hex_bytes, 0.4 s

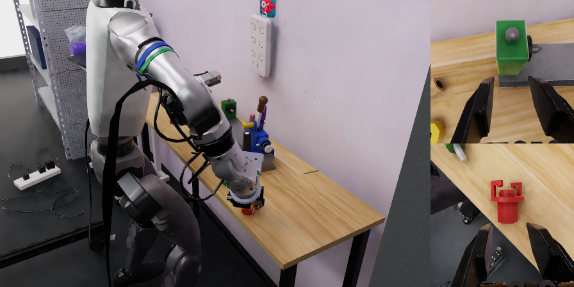R 74 543 698, 13 84 53, 97 1 -24, 39. L 8 503 1146, 67 71 23, 32 0 -95, 38. Camera 585, 0 48 88, 100 0 0

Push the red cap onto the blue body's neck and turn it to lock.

7FC7F48B87F67D880083B800800800800800800841
